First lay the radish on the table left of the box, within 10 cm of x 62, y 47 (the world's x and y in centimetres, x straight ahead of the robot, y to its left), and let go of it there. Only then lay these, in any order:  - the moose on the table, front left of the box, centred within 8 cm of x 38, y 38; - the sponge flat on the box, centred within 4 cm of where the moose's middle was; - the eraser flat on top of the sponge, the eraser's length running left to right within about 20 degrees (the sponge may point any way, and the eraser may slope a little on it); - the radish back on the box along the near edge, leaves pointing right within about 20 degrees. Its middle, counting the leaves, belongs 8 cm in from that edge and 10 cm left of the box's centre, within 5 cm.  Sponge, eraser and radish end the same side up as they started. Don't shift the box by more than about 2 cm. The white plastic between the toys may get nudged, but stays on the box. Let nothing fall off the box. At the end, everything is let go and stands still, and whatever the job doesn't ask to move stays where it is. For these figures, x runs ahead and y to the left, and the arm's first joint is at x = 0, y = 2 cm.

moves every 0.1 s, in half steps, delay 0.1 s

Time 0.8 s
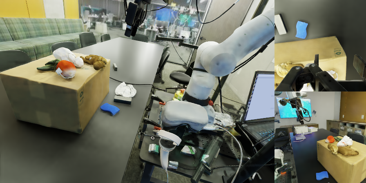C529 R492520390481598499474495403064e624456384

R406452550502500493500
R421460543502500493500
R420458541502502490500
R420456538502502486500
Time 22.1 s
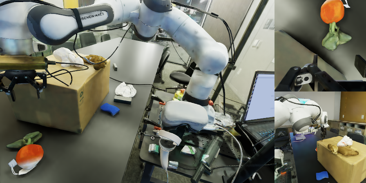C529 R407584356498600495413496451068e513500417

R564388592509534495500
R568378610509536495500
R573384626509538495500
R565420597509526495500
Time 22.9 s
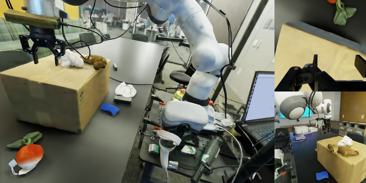C529 R415559379498600495402497479068e527482430

R560468578509518495500
R560474578509516495500
R561480579509518495500
R563482588509520495500
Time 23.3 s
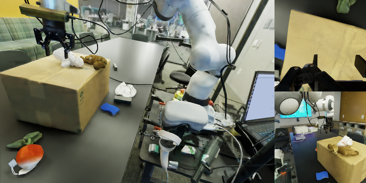C529 R420554393498600496400498492068e535477435

R555484574507516497500
R554484577507516497500
R554486577507516497500
R556486586507518497500
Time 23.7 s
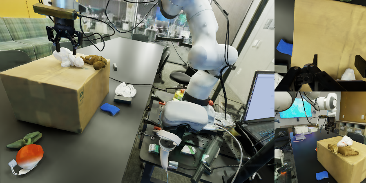C529 R425552404499600496400499502068e541475439

R551488570507514499500
R549488574507514499500
R550488575507514499500
R549488584507516499500
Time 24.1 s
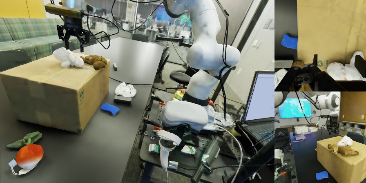C529 R429551416499600497401500510068e547473443

R543488566507512499500
R542488569506510501500
R543488573506506501500
R545488582506504501500
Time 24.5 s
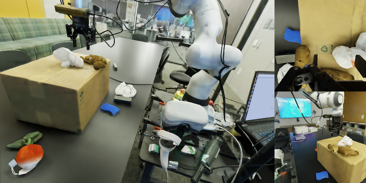C529 R433550427499600497402500518068e553471445

R541488567
R542488571504498499500
R542488574504494499500
R543488579506494498500
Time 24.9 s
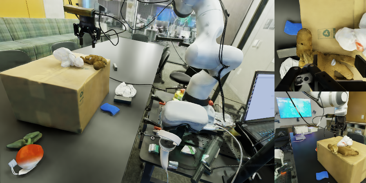C529 R437550439499600497402499522068e558471448

R540488566506492498500
R538488560506492498500
R534490552506492498500
R532490546506492498500
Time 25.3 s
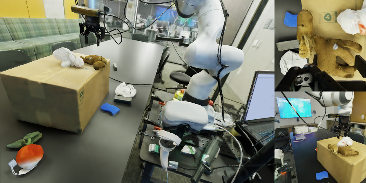C529 R440549449498600497403499523068e561471450

R529490543506492498500
R527490537506492498500
R525490531506492498500
R523490528506492498500
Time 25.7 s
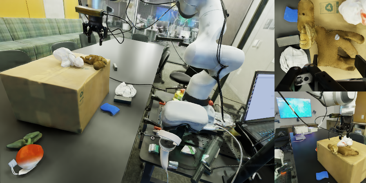C529 R442549455498600498403499523068e563471451

R520490525505492496500
R520490525505490496500
R520490528505492496500
R520490525505492496500
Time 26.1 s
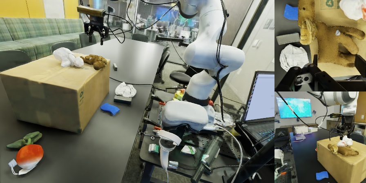C529 R443549457498600498403499523068e564471451

R519492521505492496500
R517492515505492496500
R516492510505492496500
R516492510505492496500
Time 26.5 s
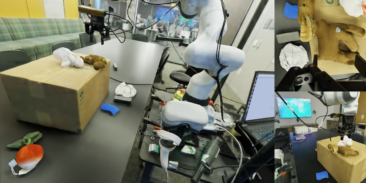C529 R443548459498600498403498523068e565471451

R516492510505492496500
R515492509505494496500
R513492507505496496500
R508494504
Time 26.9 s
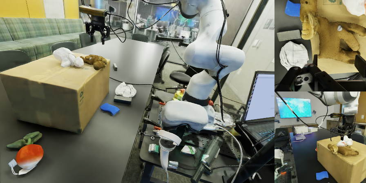C529 R445548460499600498402499520068e565471451

R504496502
hold
hold
hold
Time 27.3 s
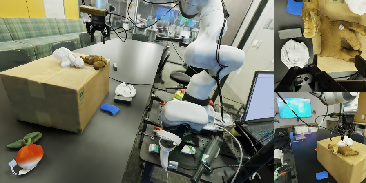C529 R445547460500600500402500519068e566470451

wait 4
R497530503
R495556504500498500500
R494586502
R487604497
R482604491497498505500
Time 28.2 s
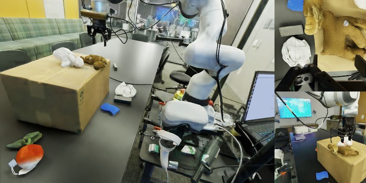C529 R447553462502600502402502519068e565471452

R479600486495498507500
R479594483495500507500
R478582482495502507500
R479572481495504507500
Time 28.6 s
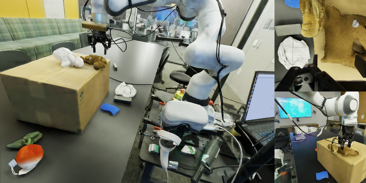C529 R447565463503600502401502516068e564474454

R478558479493504508500
R478548479496504508500
R479538481496504508500
R479538481495504507500
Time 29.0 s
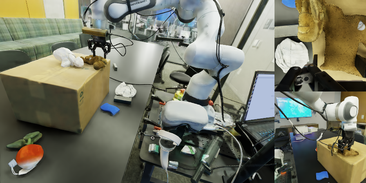C529 R447571463502600502401502516068e563476456

R481536479495504507500
R481534479495504507500
R481534479495504507500
R481534479495504507500
R481534479495504507460
R488530482495504504460
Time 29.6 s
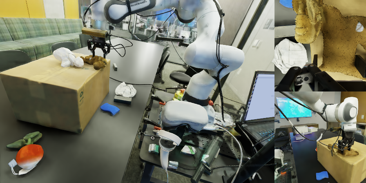C529 R446573463501600502401501517066e562477456

R490516488495502504460
R497504493498502501460
R499502496498502501460
R499502496498500501460
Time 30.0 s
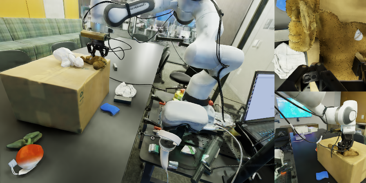C529 R445575461500600501402500518050e561478457

R499502496498500501460
R499502496
R499502496
R499502496
R499502496
R499482496
R499462496
R499432496
R500404497
R504410502
